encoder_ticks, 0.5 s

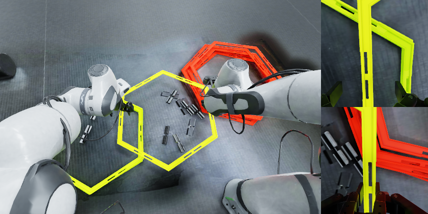R joints -14 -5 9 -154 2 148 10, 411 -343 107, 0 0 -100, -31 -95 0, 24. L joints 1 23 -22 -117 10 137 -9, 553 102 98, -3 -2 -100, -32 -95 3, 88. Camera 122 43 925, 43 -16 -89, -35 -94 0
1887,1986,2155,297,2073,3735,2165,24,2055,2309,1802,715,2161,3605,1949,88

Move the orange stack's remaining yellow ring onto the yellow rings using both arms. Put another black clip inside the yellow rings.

1887,1986,2155,297,2073,3735,2165,0,2042,2302,1816,702,2180,3623,1919,88
